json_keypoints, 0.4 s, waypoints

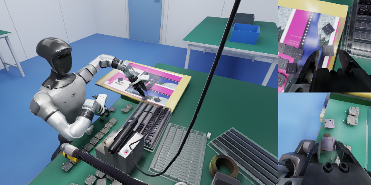R 97 143 53, -17 62 -77, 97 26 -1, 37. L 230 398 85, 54 18 -83, 21 -97 -8, 49. Camera 641 -440 729, -39 72 -57, 88 47 0
{"right": {"points": [118.1, 68.6, 144.5, 69.5, 135.5, 53.0, 124.7, 150.2, 52.2]}, "left": {"points": [165.6, 376.6, 184.1, 237.0, 364.7, 82.5, 222.7, 431.5, 87.6]}}

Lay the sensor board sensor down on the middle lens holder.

{"right": {"points": [110.7, 90.5, 125.4, 67.1, 158.4, 33.7, 111.8, 170.4, 33.0]}, "left": {"points": [165.4, 376.7, 183.9, 237.0, 364.2, 82.3, 222.4, 432.0, 87.5]}}
